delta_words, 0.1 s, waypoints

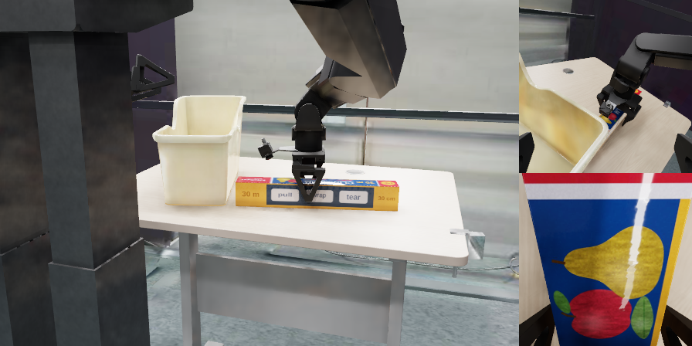R 105 309 1043, 2 100 0, 10 0 100, 74. L -190 81 998, 91 14 39, 42 -26 -87, 100. Camera 342, 0 25 97, 100 0 0

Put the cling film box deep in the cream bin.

R down 1 tipright 1 close 29 L right 0 tipaway 0 close 1
